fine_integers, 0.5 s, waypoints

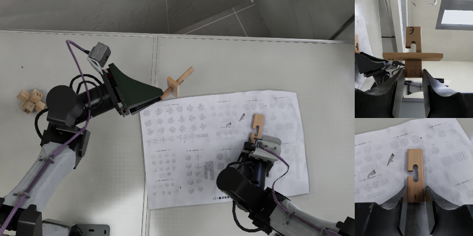R 259 -157 23, 90 -19 -39, -20 -98 2, 27. L 332 94 233, 45 -89 -1, 2 0 100, 27. Camera 146 42 1028, 17 1 -99, 4 -100 0
25901,-15661,2299,25087,-2349,16586,2690,33247,9404,23274,15438,3853,3465,2682

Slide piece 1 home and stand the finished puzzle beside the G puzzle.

27620,-12693,9064,25877,-3801,19079,0,33248,9405,23279,15427,3832,3485,0
